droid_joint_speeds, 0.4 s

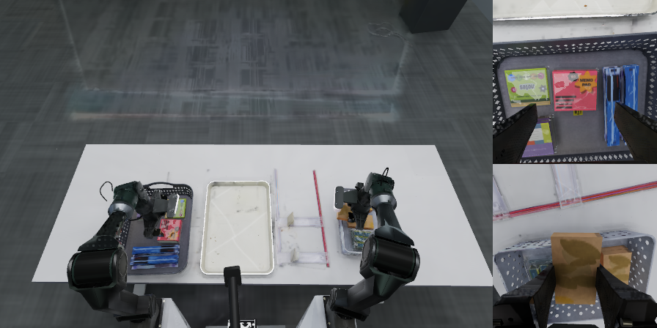R joints -17 94 -63 3 61 -99, 291 -385 112, 4 1 -100, 98 -22 4, 46. L joints 5 91 -55 -14 61 102, 271 275 115, -1 -15 -99, -100 4 1, 89. Camera -84 -18 1031, 54 0 -84, -1 -100 -1

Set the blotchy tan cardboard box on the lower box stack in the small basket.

[-0.22, 0.22, -0.06, 0.01, -0.12, -0.36, 0.59, 0.00, 0.00, 0.00, 0.00, 0.00, 0.00, 0.08]
